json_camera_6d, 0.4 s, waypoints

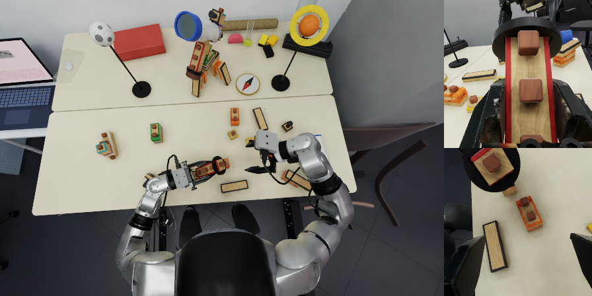R 80 28 577, -78 21 58, 9 -90 44, 73. L -32 61 590, 94 -32 10, 33 94 -10, 31. Camera 703, 0 -27 -96
{"right": {"position": [0.080, 0.028, 0.577], "rotation": [-0.614, -0.393, -0.685, 0.087, -0.896, 0.436], "gripper": 0.073}, "left": {"position": [-0.032, 0.061, 0.590], "rotation": [0.060, -0.122, -0.991, 0.333, 0.938, -0.095], "gripper": 0.031}}

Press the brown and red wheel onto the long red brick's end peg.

{"right": {"position": [0.224, -0.006, 0.680], "rotation": [-0.832, -0.350, -0.430, 0.253, -0.930, 0.267], "gripper": 0.073}, "left": {"position": [-0.032, 0.062, 0.590], "rotation": [0.060, -0.120, -0.991, 0.333, 0.938, -0.094], "gripper": 0.020}}
